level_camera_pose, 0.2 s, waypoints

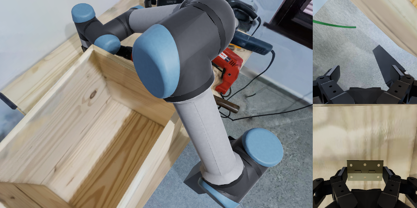R -265 758 567, -8 100 -1, 79 5 -62, 61. L -317 487 -142, 1 100 -2, 98 -1 18, 85. Camera 799, 1 90 44, 100 -1 0
R434689392492600499579505438061 L421622215501600498598499518085

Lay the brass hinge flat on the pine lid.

R434690392492600499579505438075
